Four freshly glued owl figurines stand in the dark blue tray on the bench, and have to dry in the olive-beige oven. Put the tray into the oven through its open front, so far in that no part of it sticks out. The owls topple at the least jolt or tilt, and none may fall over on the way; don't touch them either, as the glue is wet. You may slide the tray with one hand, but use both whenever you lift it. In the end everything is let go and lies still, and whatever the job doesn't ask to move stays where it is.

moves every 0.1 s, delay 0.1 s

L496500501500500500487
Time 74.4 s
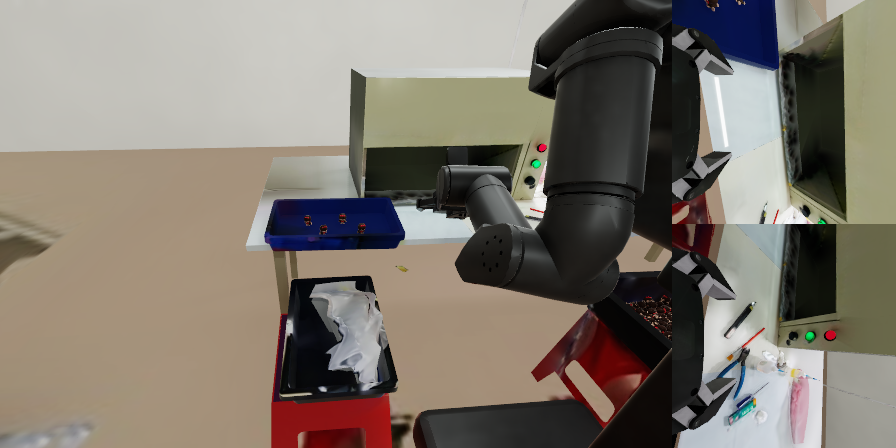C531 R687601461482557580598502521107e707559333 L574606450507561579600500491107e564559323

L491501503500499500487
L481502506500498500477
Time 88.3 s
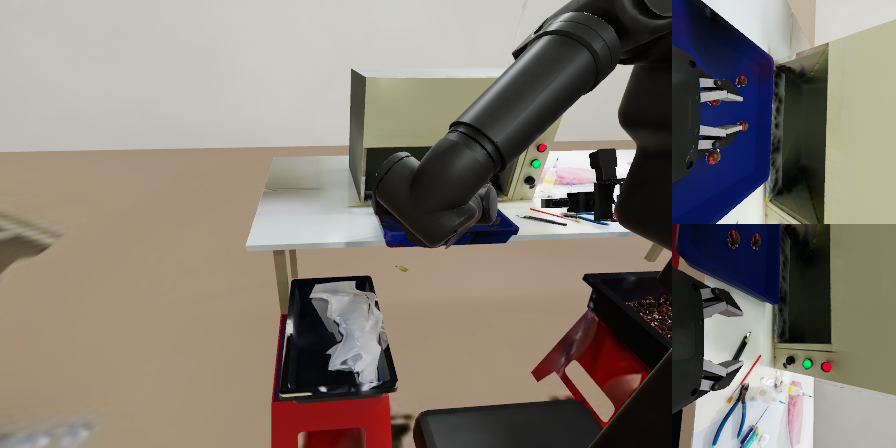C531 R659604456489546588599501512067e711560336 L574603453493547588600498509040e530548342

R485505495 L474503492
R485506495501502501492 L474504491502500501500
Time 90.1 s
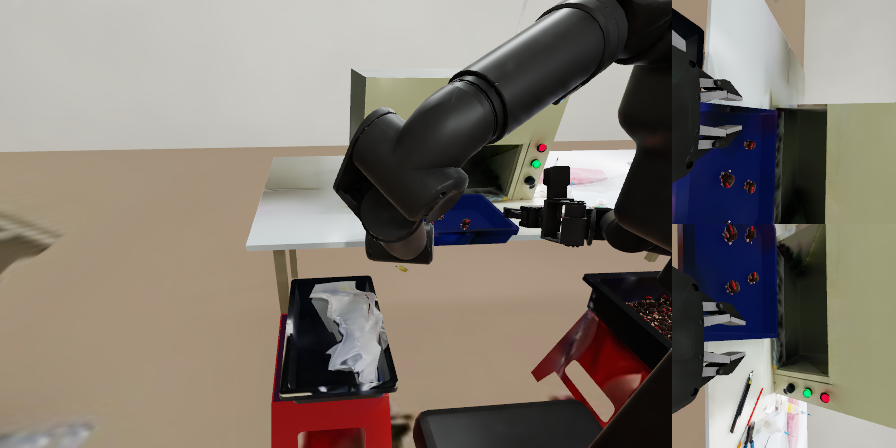C531 R629608451495535593600502505043e701567351 L535608443491537592600499510040e521533333

R505507497e510502516 L494501498
R503506499500502499500 L493501498
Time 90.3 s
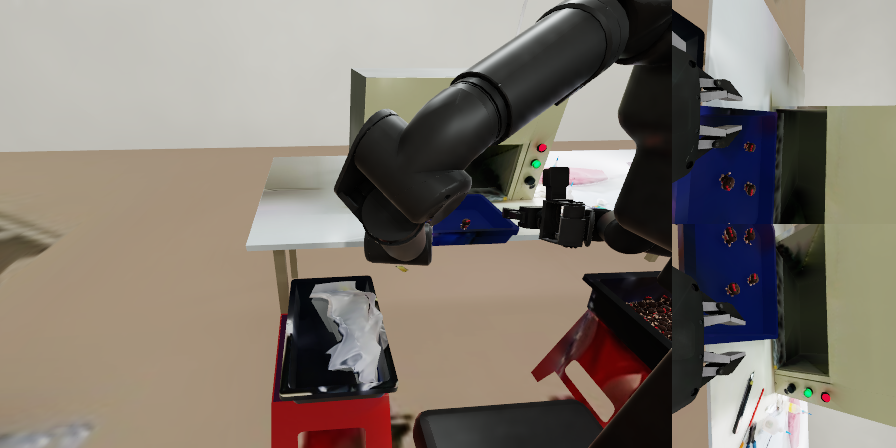C531 R629608450495535594600502504043e701567353 L534609442491537593599499510040e522534333

R505507498 L494501499
R507507497 L497500500
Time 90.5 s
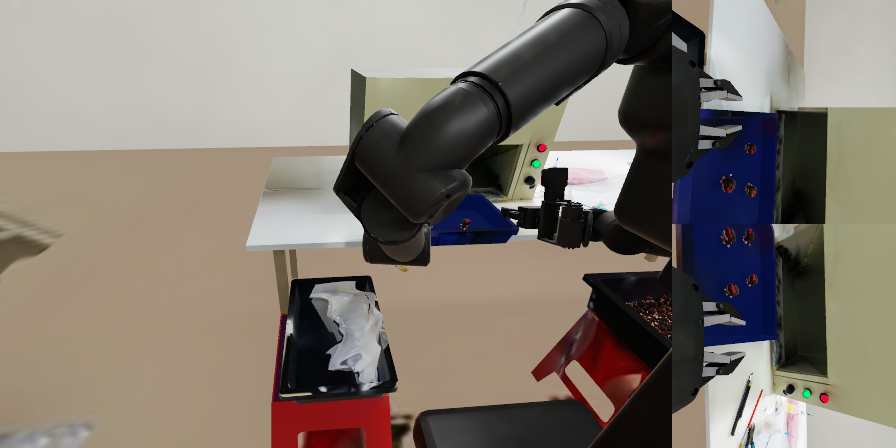C531 R628608450496534594600502504043e701568354 L533609442491537592599499510040e522534333

R509507498e508500507
R508507498e508500507
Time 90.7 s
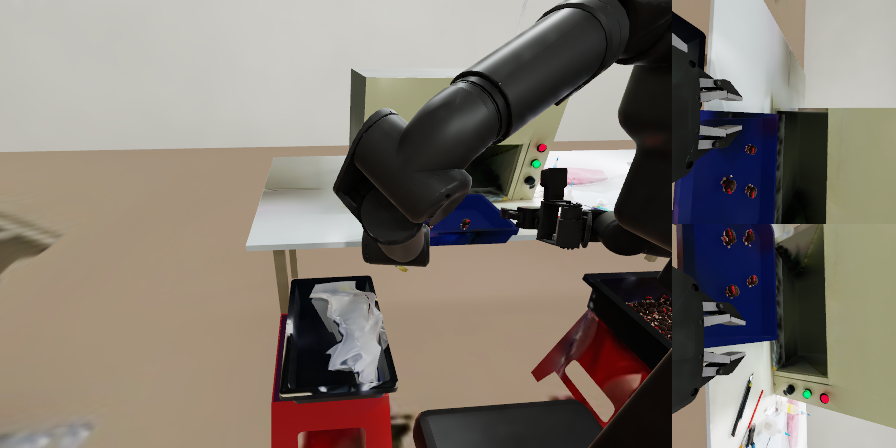C531 R627608450496534594600503504043e701568355 L533609442491537592599499510040e522533333

R509507499
R509507498
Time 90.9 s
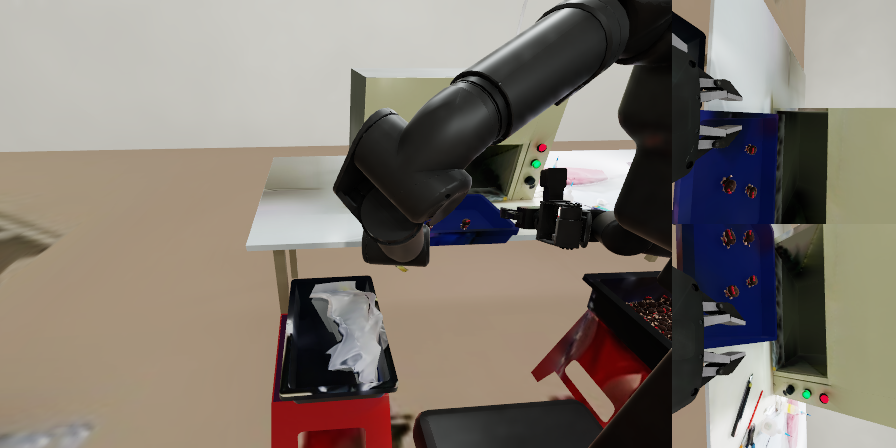C531 R627608450496534594600502504043e701568356 L533609442491537592599499510040e522533333

R507505499
R504503500
